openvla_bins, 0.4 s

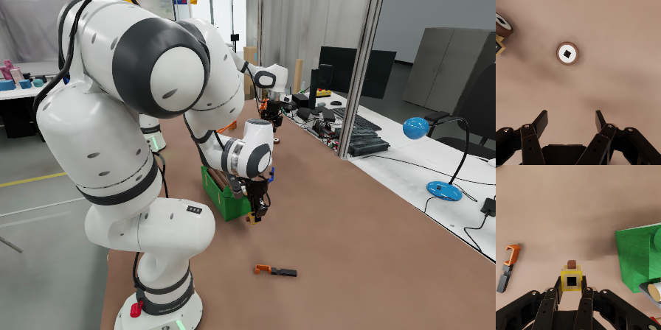R 29 176 870, 0 85 53, -33 -50 80, 32. L 125 -208 1443, -13 87 47, 68 42 -60, 76. Camera 716, 0 -85 -53

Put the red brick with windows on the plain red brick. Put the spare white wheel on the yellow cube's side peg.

128 128 128 128 128 128 1 144 124 157 135 127 116 221
